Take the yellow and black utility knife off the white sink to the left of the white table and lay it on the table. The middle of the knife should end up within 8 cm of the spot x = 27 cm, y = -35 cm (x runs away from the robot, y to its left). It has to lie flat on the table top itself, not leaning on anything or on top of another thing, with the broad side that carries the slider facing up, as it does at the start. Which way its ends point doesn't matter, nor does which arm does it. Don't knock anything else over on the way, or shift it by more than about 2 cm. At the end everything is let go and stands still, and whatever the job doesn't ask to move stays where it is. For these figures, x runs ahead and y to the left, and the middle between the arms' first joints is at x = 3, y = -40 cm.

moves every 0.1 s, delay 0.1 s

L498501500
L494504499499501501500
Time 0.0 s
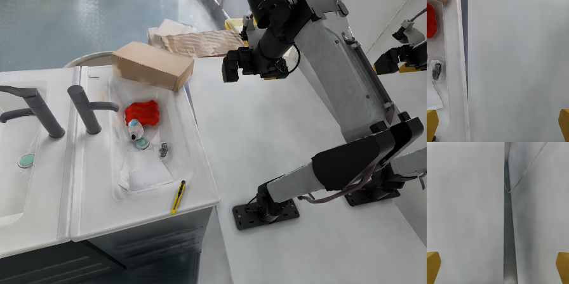C553 R649594402492590542597499522094 L532590375488589544597501524094

L487509497497502503500
L478515495495502504500
L470521493493503506500
L464525490491505507500
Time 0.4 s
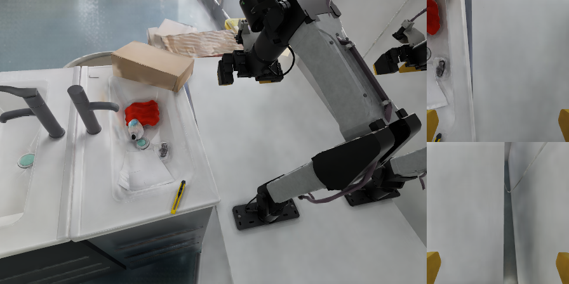C553 R649594402492590542597499522094 L527594374486590540597505524094

L459528484489507508500
L456531479488508508500
L455534474487510507500
L455537468486511506500
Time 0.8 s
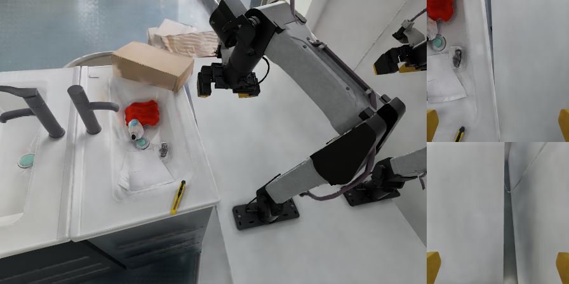C553 R649594402492590542597499522094 L511607366482594528597513519094

L457539463486513505500
L460540457485514503500
L465540453485515501500
L469540450486516500500
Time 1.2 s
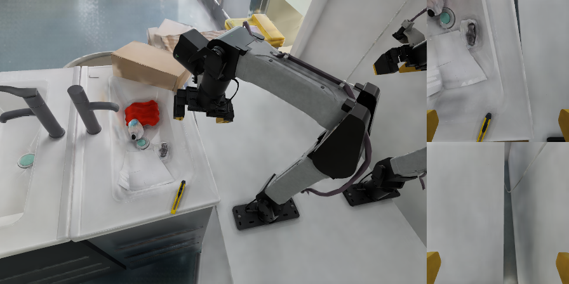C553 R649594402492590542597499522094 L500619353482597516598516510094

L475539448488517498500
L481538448489517497500
L487536449490516495500
L492534452492516495500
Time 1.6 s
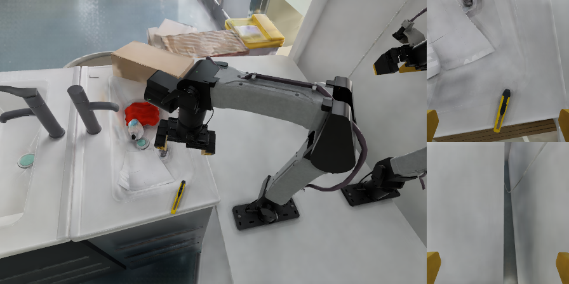C553 R649594402492590542597499522094 L493632335488599506599512497094

L496531455494515494500
L500527460495514494500
L502524466496513495500
L503520472497511496500
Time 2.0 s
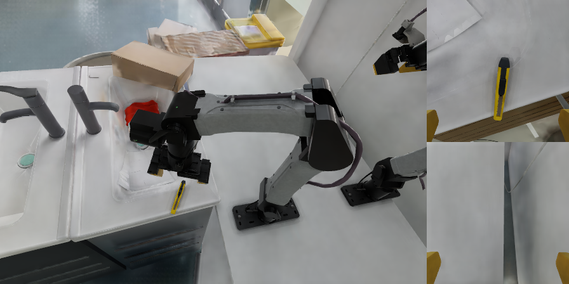C553 R649594402492590542597499522094 L493642320496600500599504485094

L503516478498509496500
L502511486499506497500
L500507493500504499500
L500504497
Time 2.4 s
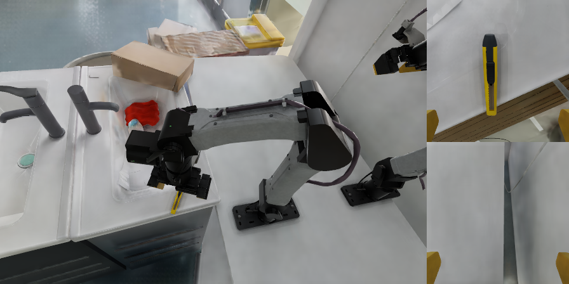C553 R649594402492590542597499522094 L494644316499600499598501480094

L500503498
L500503498
L499502498
L499502498
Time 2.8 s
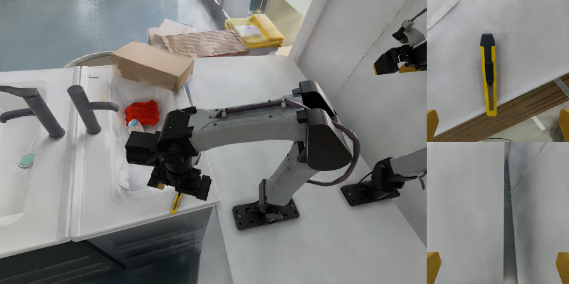C553 R649594402492590542597499522094 L494645316499600499598501478094

L499502498
L499502498
L499502498
L499502498
L499502498
L500502499
hold
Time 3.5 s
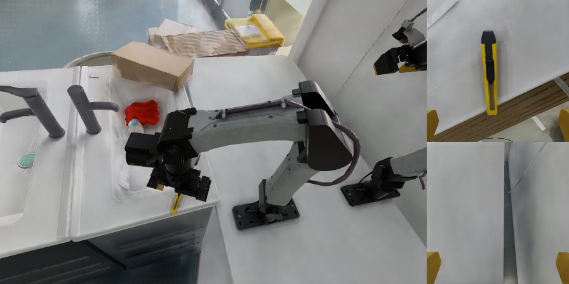C553 R649594402492590542597499522094 L494645315499600499598501479094

hold
hold
hold
L499502503501500500486
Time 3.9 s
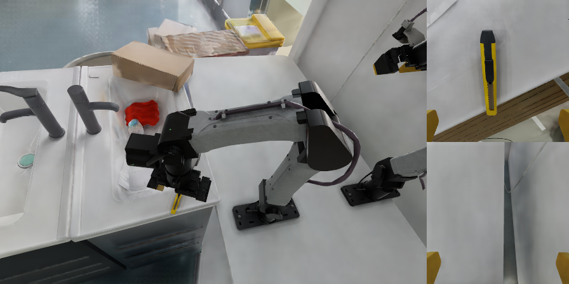C553 R649594402492590542597499522094 L494645315498600499598501479091

L498505505501500500486
L499505505501500499493
L500506506501500499485
L500506507501500499485
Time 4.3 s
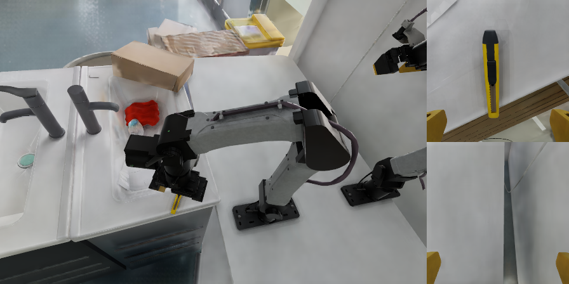C553 R649594402492590542597499522094 L493647315499600499598501479073

L500505507501500500493
L500506507501499500485
L500507507501499500485
L501506507501499499494
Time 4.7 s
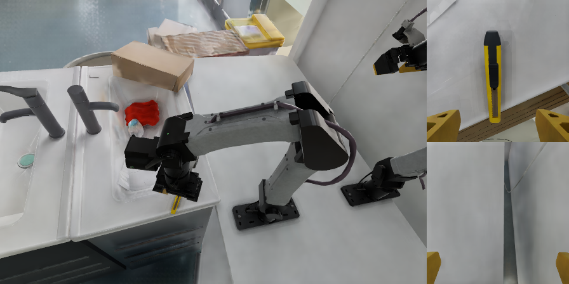C553 R649594402492590542597499522094 L493649315498600499598502479052

L501506507
L501507507
L501506507
L502507507
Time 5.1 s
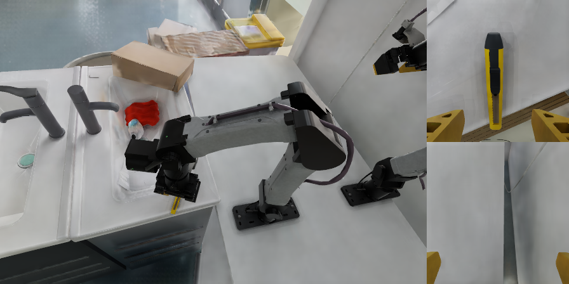C553 R649594402492590542597499522094 L493651315499600499598501480052

L501507507
L501507507
L501508507
L501508507
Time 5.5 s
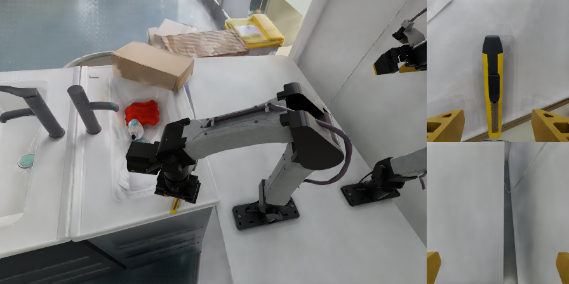C553 R649594402492590542597499522094 L493654315498600499598501480052

L502508507
L502508506
L501508506
L502505506
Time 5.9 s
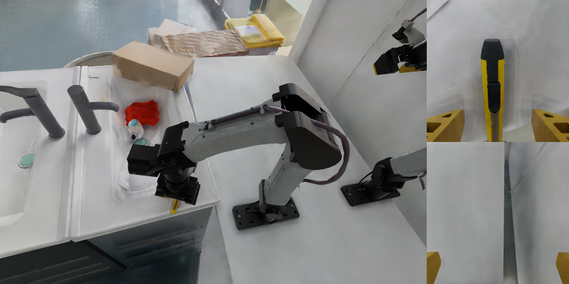C553 R649594402492590542597499522094 L493656315498600499598501480052

L502505506
L501507506
L501505507
L500500500500500500500
